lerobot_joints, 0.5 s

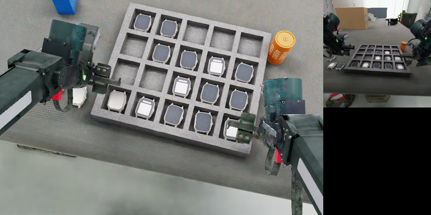R joints 12 118 81 -32 5 15, 442 -164 50, 30 -1 -95, 4 100 0, 52. L joints -6 118 81 -25 -1 0, 483 231 78, 44 -3 -90, 4 100 -2, 40. Camera 178 1 803, 34 8 -94, 22 -97 0
{"right_j1.pos": 12.2, "right_j2.pos": 118.4, "right_j3.pos": 80.7, "right_j4.pos": -32.2, "right_j5.pos": 4.7, "right_j6.pos": 14.8, "right_grip.pos": 59, "left_j1.pos": -6.1, "left_j2.pos": 117.9, "left_j3.pos": 80.9, "left_j4.pos": -25.3, "left_j5.pos": -0.7, "left_j6.pos": -0.3, "left_grip.pos": 46}

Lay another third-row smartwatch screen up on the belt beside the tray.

{"right_j1.pos": 12.2, "right_j2.pos": 119.2, "right_j3.pos": 80.5, "right_j4.pos": -31.1, "right_j5.pos": 4.7, "right_j6.pos": 14.4, "right_grip.pos": 59, "left_j1.pos": -13.1, "left_j2.pos": 130.3, "left_j3.pos": 100.5, "left_j4.pos": -33.8, "left_j5.pos": -4.2, "left_j6.pos": -7.2, "left_grip.pos": 46}
